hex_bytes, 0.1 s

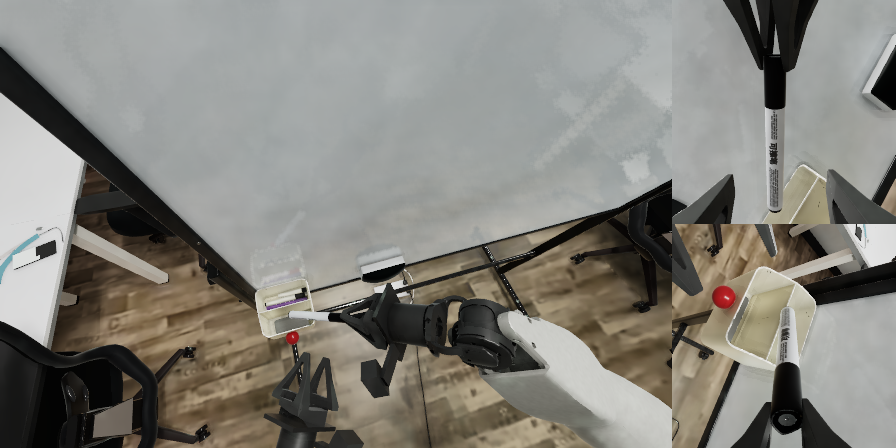R 31 487 70, -76 62 17, -47 -71 53, 16. L -28 522 0, 23 0 97, 59 80 -14, 49. Base. Camera 1588, 1 89 46, 100 -2 0

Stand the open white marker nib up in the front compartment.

800800800800800800FFF81980781480080080075D800800800
